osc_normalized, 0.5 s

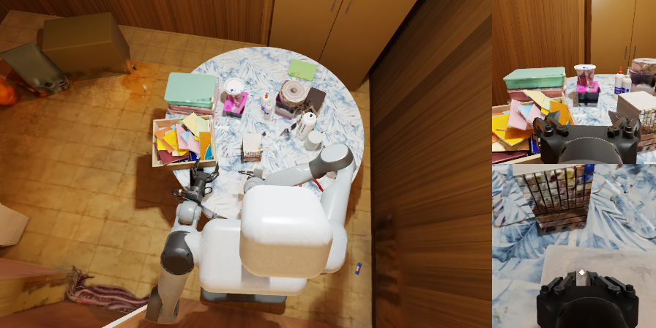R 382 -26 35, 42 -4 -91, -9 -100 0, 21. L 415 211 203, 95 -16 -25, -17 -99 0, 89. Camera -13 34 1338, 34 0 -94, 4 -100 2

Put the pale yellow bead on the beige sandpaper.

[0.016, -0.001, 0.012, 0.002, -0.002, 0.012, 0.57, 0.000, 0.000, 0.000, 0.000, 0.000, 0.000, -1.00]
